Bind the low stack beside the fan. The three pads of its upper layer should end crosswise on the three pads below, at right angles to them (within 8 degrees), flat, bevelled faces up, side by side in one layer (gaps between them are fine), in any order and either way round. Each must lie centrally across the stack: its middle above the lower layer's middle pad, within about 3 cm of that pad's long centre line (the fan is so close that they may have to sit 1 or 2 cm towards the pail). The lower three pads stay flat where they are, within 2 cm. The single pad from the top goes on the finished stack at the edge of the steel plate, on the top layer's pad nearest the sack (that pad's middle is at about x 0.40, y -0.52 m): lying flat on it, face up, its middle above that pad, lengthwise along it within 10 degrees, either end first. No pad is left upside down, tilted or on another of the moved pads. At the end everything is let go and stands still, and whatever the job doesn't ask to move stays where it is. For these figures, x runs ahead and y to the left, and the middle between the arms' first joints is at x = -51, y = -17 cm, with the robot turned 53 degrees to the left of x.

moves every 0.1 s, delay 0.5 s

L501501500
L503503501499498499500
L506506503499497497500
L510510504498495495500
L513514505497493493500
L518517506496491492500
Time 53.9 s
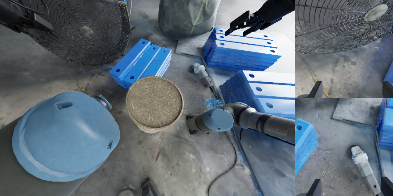C566 R605561365497587549600501504087 L381564357499588547600498505087

L520519507495490492500
L524521507495489491500
L526524507494487491500
L529526506494486491500
L531527505492485491500
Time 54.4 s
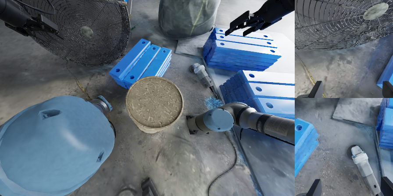C566 R605561365497587549600501504087 L385568358502589545599492513087

L533528503492485491500
L534529501491484492500
L535530499492484493500
L536530498491483494500
L536530497491483495500
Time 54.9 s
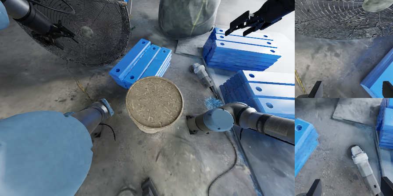C566 R605561365497587549600501504087 L396578361507592538592480533087

L535529495491483496500
L534528493492484497500
L533527491492485498500
L531525490493486498500
L528523490494487499500
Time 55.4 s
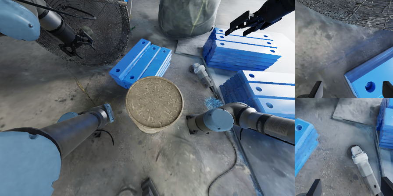C566 R605561365497587549600501504087 L412591362510596527578476558087

L525521490495487500500
L523519490495489500500
L519516491495490500500
L515513492496493500500
L511510494498495501500
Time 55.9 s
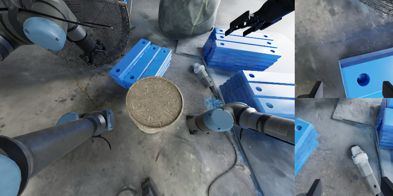C566 R605561365497587549600501504087 L427603358508598517561481577087

L507506496499497501500
L503503499
hold
hold
hold
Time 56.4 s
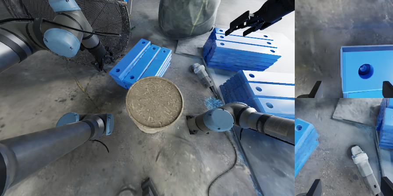C566 R605561365497587549600501504087 L436610354506599511548487587087

hold
R498499502
R494495509499498499500
R487489519498495498500
R479484530497492497500
R470481540496490497500
R461481550494488496500
R454482558493485495500
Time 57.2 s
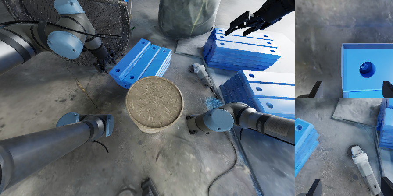C566 R605561365497587549600501504087 L437612354505599511546488588087

R446487565493483495500
R439493571493482495500
R431502575493482495500
R425511577492481494500
R421522576492480494500
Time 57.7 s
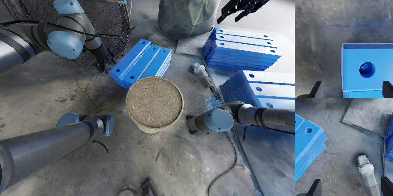C566 R593554382495590543598496518087 L437612354505599511546488588087

R418532574492479495500
R416543570492480495500
R416552563492480496500
R418560555492481496500
R423565546492481496500
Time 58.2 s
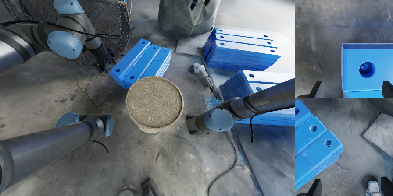C566 R563553414493595530589492546087 L437612354505599511546488588087

R428567538493483496500
R435567530494484497500
R443565522494486498500
R452558515495488498500
R462549510496490498500
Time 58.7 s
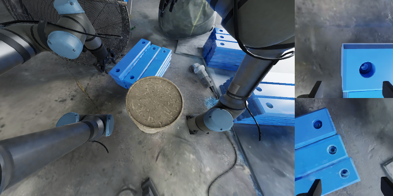C566 R526575443493598516569494572087 L437612354505599511546488588087

R473537506497492499500
R483523503498495499500
R492510501
R497503500
hold
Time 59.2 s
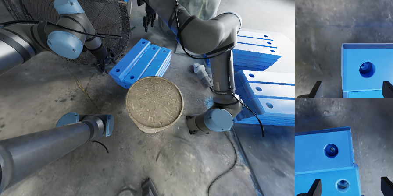C566 R500603454495600505551498586087 L437612354505599511546488588087

hold
hold
R499506501500500500487 L500506500500500500483
R499510502499500499487 L501511501500501500483
R498514502499501498488 L501517501500501500484
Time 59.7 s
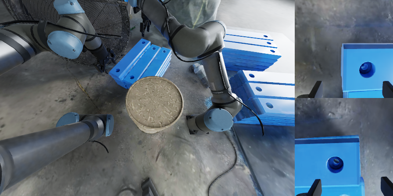C566 R494611456496600502546500589087 L437612354505599511546488588087

R499510502 L501513501
R499511502499501499487 L501514501500501499483
R499513502499500499487 L501514501500501499483
R498515503499500498488 L501518502500501500483
R500509502 L501512501
R499511502499500499492 L501513501
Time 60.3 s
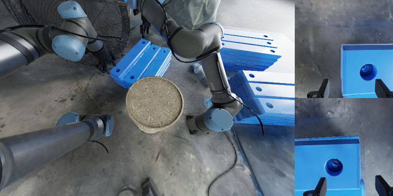C566 R494614456497600502547500588075 L437615354505599511547488588070

R499512501499500499492 L501513500
R498512502499500499493 L501515500
R500512501 L501514500
R499512500 L501515501
R500510500 L501513501
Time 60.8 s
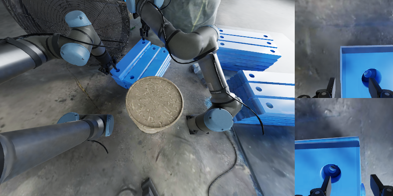C566 R493620457499600501547500588062 L438621355506599511548488587053

R499508500 L501507500499500500460
R500509500 L501503499500500500460
R500508500 L500501499500500500460
R500502500501500501460 L500499499500500500463
R500499500501500500460 L500498499499500500463
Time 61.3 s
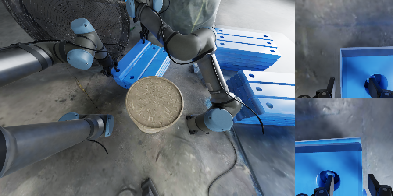C566 R493626458501600499547500588054 L438627356506599511548488587053

R500497500500500500460 L500495499499500500463
R501496500500501499462 L500493499
R500494500500500500464 L501489499
R501491500501500500464 L503486499
R502487500501500500464 L505484498
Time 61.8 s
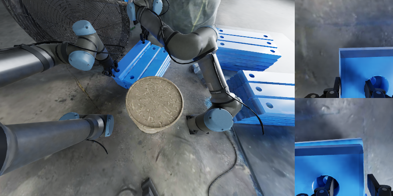C566 R493629457500600500547500588046 L438628356506599511548488587037

R503484500 L507484498
R502486500 L506488498
R502490501 L504494499
R502492500 L502498500
R502492500
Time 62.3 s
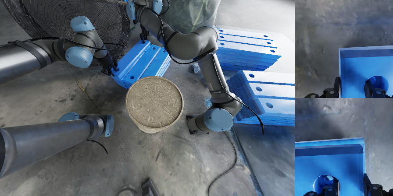C566 R493627457500600499547500588036 L439624355505599510547489587037

R502492500
R501493500
R502492500
R502492500
R502493499
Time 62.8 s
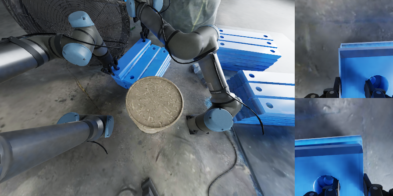C566 R494624457501600500547500588036 L440621354505599510547489587037

R502494499
R502493499
R501493500
R501493499
R501494499
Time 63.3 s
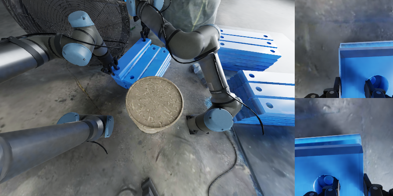C566 R494623456501600500548500588036 L440621355506599510548488587037

R501494500
R500495500
R500495500
R500496500
R500496500
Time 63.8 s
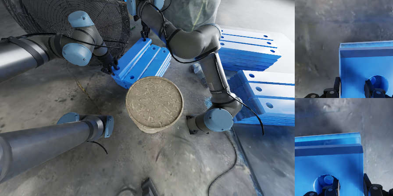C566 R495622456501600500548500588036 L440621355506599510548488587037

R500497500
R500498500
hold
hold
hold
R505499498 L503499499
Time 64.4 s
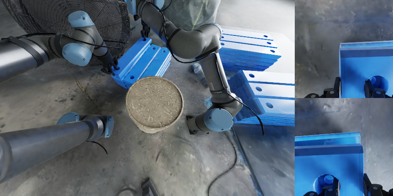C566 R495621456501600500548500588036 L440621355506599510548488587037

R511498495500501500490 L506498498500501500490
R515497493 L509497497500502500490
R516497493500502500490 L508496497
R515497494 L509496497500502500490
R515498494500502500490 L509496497500502500490
R515497494500502500490 L509497498
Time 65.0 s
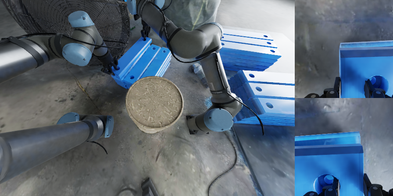C566 R496621456500600500548500588036 L441621354506599510548488587037

R515498494 L508497498500502500490
R515498494500502500490 L508497498
R515498494500502500490 L509497497500502500490
R515498494 L509497497500502500490
R515498494500503500490 L509497497500502500490
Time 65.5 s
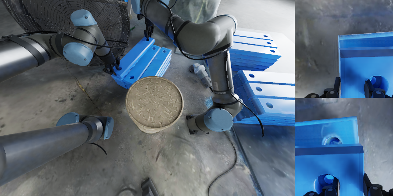C566 R503619452500600500550500587036 L445619353506599510551488585037

R515498494 L509497497500502500490
R516498494 L509497498500502500490
R516497494500502500490 L509497498
R515498494 L509497498500502500490
R515498493500502500490 L509498497
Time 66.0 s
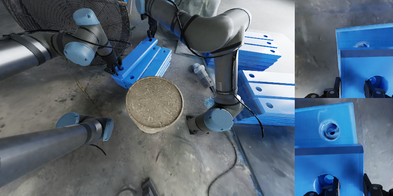C566 R509618450500600500552500585036 L448618352506599510553488584037

R515498494500502500490 L509498497500502500490
R515498493 L509497497500502500490
R515497494500502499490 L509497498
R515498494500502499490 L509497498500502500490
R515498494 L509497498500502500490
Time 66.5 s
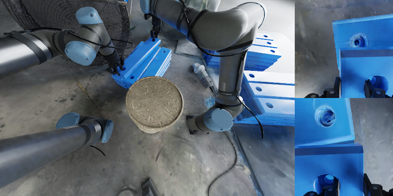C566 R516617447500600500555500584036 L452617350506599510555488583037

R516498493500502500490 L509497498
R515498494 L509497497500502500490
R515498493500502500490 L509497498
R514498494500502500490 L509497498500502500490
R516498493 L509497498500502500490
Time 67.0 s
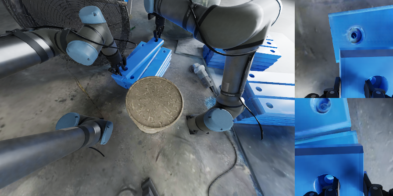C566 R522615444500600500557500582036 L456616349507599510557488581037

R515498493500502500490 L509497498500502499490
R515498493500502500490 L509497497500502500490
R515498494500503500490 L510497498500502500490
R515498494 L510497498
R514498494 L509497498500502500490
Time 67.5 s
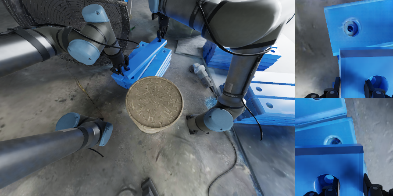C566 R529614441500600500559500581036 L460615348507599510559488580037

R514498493500502500490 L509497497
R515498493 L509497498500502500490
R515498493500502500490 L509497498500502500490
R515498493500502500490 L509497498500502500490
R515499493 L509497497500502500490
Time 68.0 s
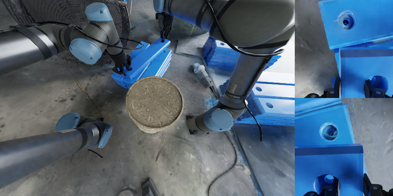C566 R536613438500600500562500579036 L464613347507599510562488578037

R515499493500502499490 L510497497500502500490
R515498493 L510497498500502500490
R515498494500502499490 L510497498500502500490
R515498493500502500490 L509497498500502499490
R514498493 L509497498
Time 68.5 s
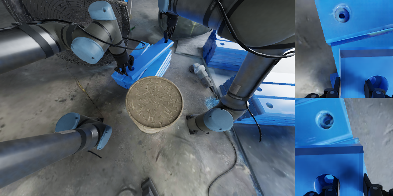C566 R542612434499600500564500577036 L468612346507599509564488576037

R515498493500502500490 L510497498500502500490
R515498493500502500490 L510497498
R515499493500503500490 L509497498500502500490
R515498493 L509497498500502500490
R515498493500502500490 L510497498500502500490
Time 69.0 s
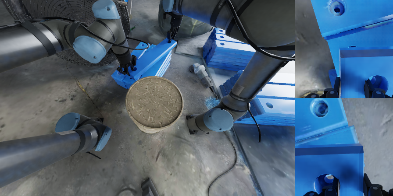C566 R549610431500600500566500575036 L472611345508599509566488574037

R514498494 L510497498500502500490
R514499493500502499490 L509498498
R514498493 L509498498499502500490
R515498492500502500490 L510497498500502500490
R515498493500502500490 L510497498500503500490
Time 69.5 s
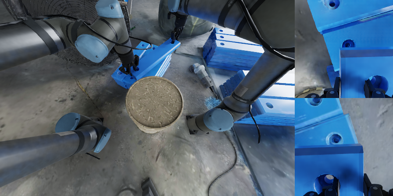C566 R555609428500600500568500573036 L476609344508599509568488572037

R515499493 L510497498
R515498493500502500490 L510497499
R515498493500502500490 L510497498500502500490
R514498493 L509497498
R514499493499502500490 L509497498500502500490
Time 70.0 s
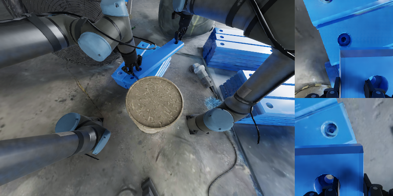C566 R562608425500600500570500571036 L480608343508599509570488570037

R515499493499502500490 L510497498500502500490
R516499492499503499490 L510497498
R515498492 L510497498500502500490
R515498492500502499490 L510497498
R515498492 L510497498500502500490
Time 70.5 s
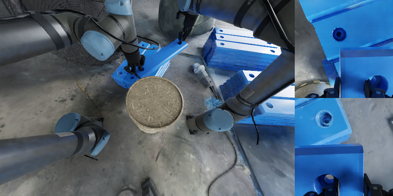C566 R568606421500600500572500569036 L485607342509599509572488568037

R515499492500502500490 L510497498500502500490
R514499493 L509497498500502500490
R514499493500502500490 L510497499500502500490
R514498493 L510497498500502500490
R515498493500502500490 L511497498500502500490
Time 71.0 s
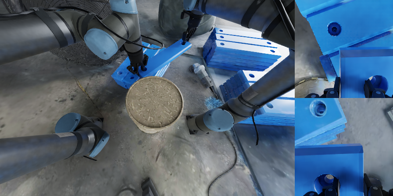C566 R575605418500600500574500567036 L489606341509599508574488566037

R514498492 L510498498500502500490
R515499492500503500490 L510498499500502500490
R515499492 L510498498500502500490
R515499492 L511497498500502500490
R514499493500502500490 L510497498
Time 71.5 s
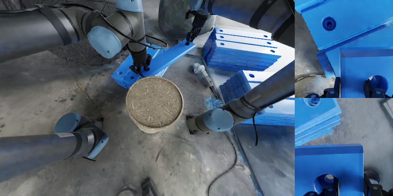C566 R581604415500600500576500565036 L493605340509599508576488564037

R514499493 L510497499500502500490
R514499493499502499490 L510498499500502500490
R515499492499502499490 L511498499
R515500492 L511498498500502500490
R515499492500502500490 L511498499500502500490
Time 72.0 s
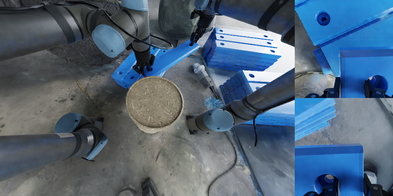C566 R588603411500600500578500563036 L498604339509599508578488562037

R515499492 L511498499500503500490
R515499492500502500490 L511498499
R514500493 L510498499500502500490
R514500493500502500490 L510498499500502499490
R514500493500502500490 L510498499
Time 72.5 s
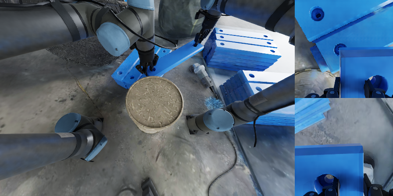C566 R594602408500600500580500560036 L502603338509599508579488560037

R515500492500503500490 L511498499500502500490
R515500493 L512498499
R515500492499502500490 L511499499500502500490
R515500493499502500490 L511499499500502500490
R515500492 L511499500500503500490
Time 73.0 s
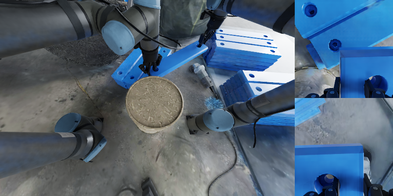C566 R601601404500600500582500558036 L507602338510599507582488557037

R515500493500502500490 L511499499
R514500492 L511499499500502500490
R515501492500502500490 L511499499500502500490
R515501493500502499490 L512499500
R515501493500503499490 L511500500500502499490
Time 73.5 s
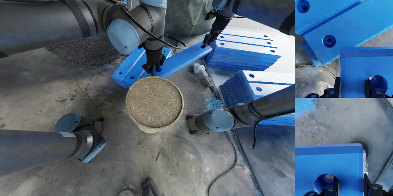C566 R607601401500600500583500555036 L511601338510599507583488555037

R515500493 L512499499500502499490
R515500492500502500490 L512499500500503499490
R515501493500502500490 L512499499
R514501493 L511499500500502500490
R514501493499502500490 L511499499
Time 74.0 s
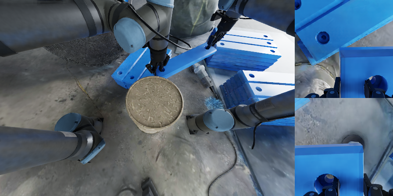C566 R614600398500600500585500553036 L516601337510599507585488552037

R515501493 L512499500500502500490
R515502492499502500490 L512500500
R515502492 L512500500500503500490
R515501492500502500490 L512501500
R515501492500502500490 L512500500500503500490
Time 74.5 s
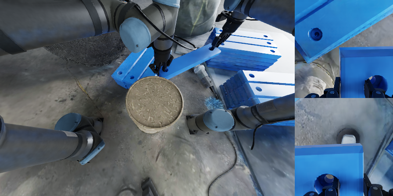C566 R620600395500600501586500550036 L520601337511599506586488549037

R515501493500503500490 L512500500
R514502493 L511500500500502500490
R514502493500502500490 L512500500500502500490
R514502493499502500490 L512500500
R515502493 L512500500500502500490
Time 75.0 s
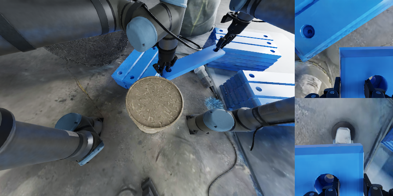C566 R627600391500600500588500548036 L525601337511599506588488547037

R515502492499502500490 L512501500500502500490
R515501493 L512501500500503500490
R515502492500502500490 L512501500
R514502493500502500490 L512500500500502500490
R514502493 L512500500500502500490
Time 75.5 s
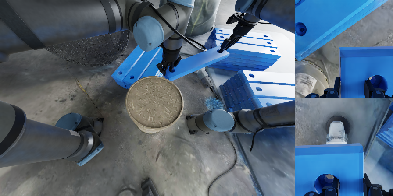C566 R634600388500600500589500545036 L530601337511599505589488544037

R514501493500502500490 L512500500
R515501492500502500490 L513501500500502500490
R515502492499503500490 L513501500500502500490
R515502493 L513501500500503500490
R514502493499502500490 L512500500
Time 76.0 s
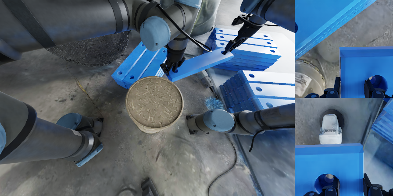C566 R641601385500600500591500542036 L535601337511599505590488541037

R514502493500502500490 L513500500500503499490
R514502493 L513500500
R514502493500502500490 L513500500500502499490
R515502493500502500490 L513500500500502500490
R515502492 L513500500
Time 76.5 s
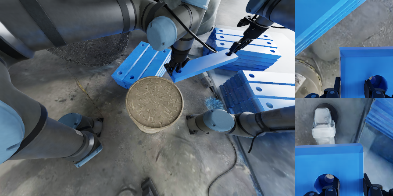C566 R647601382500600500592500539036 L541602337511599505592488538037

R515502492499502500490 L513500500500503500490
R514502492499502500490 L513500500
R514502492 L513501501
R515502493500502500490 L513501500500502500490
R514502493500502500490 L513501501
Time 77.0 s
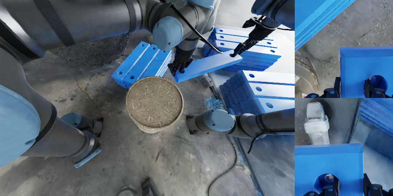C566 R654601378500600501593500536036 L546602337511599504593488535037

R513502494500503500490 L512500501500503500490
R513503493 L513500500
R514503493499502500490 L513500500500503499490
R515503492 L514500499
R515503492499502501490 L514500500500503499490
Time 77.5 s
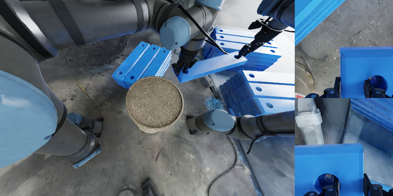C566 R660601375500600501594500533036 L551602337511599504594488533037

R515502492499502500490 L514500500
R514502493499503500490 L514500501500502500490
R514502493 L514501499500502500490
R514502493500502501490 L514500500
R514502493 L513500500500503500490
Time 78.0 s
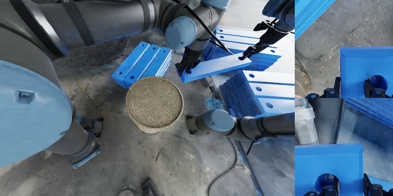C566 R667601371500600500595500530036 L557602337512599503595488529037

R514502493500502501490 L513500500
R514502493499502500490 L514501500500503500490
R514502493499503500490 L514501500
R514502493 L514501500500502499490
R514502493500502500490 L514500500500502499490
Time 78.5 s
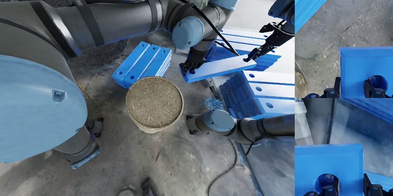C566 R673602368500600500596500527036 L562603337511599503596488526037

R514502493500502500490 L514500500
R514502493 L514500501500502500490
R514503493499502501490 L514500500500502500490
R514502493 L514500500500503500490
R514502492499502501490 L514500500
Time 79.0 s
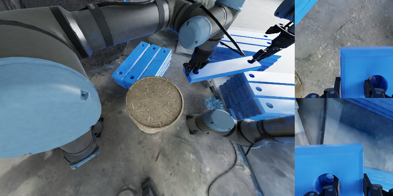C566 R680602365500600500597500524036 L567603338511599503597488523036

R514502492500502500490 L514501500500503500490
R514502492500503500490 L515501500
R514502493 L515501500500503499490
R514503493499502500490 L515500499
R514503493499502501490 L514500500500502499490
